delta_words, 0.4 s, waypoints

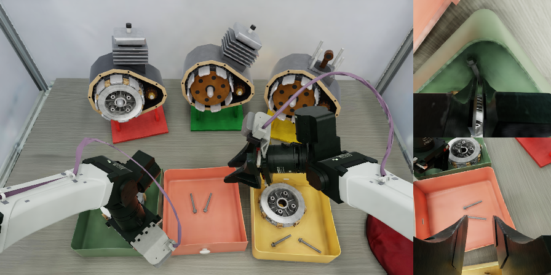R 57 551 327, -93 33 18, 19 1 98, 31. L -169 692 246, 11 99 -12, -66 -2 -75, 5. Camera 709, 0 80 60, 100 0 0

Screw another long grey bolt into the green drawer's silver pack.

R left 50 down 5 ccw 5 tipleft 3 open 1 L up 12 away 1 cw 1 tipright 1 close 5
